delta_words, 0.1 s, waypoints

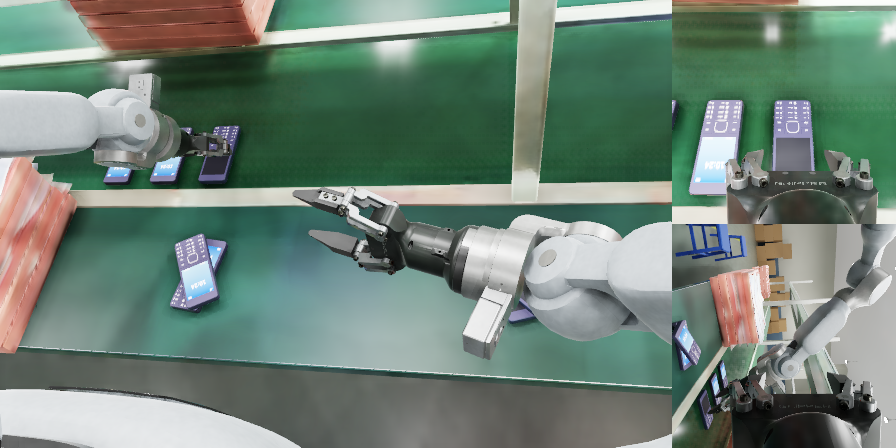R -160 562 388, -91 -1 41, 3 -100 4, 74. L -423 826 740, 7 86 51, 99 0 -14, 75. Camera 863, -18 82 54, 98 22 0

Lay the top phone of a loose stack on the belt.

R right 1 down 1 tipright 1 open 1 L up 2 near 1 tipaway 0 open 1
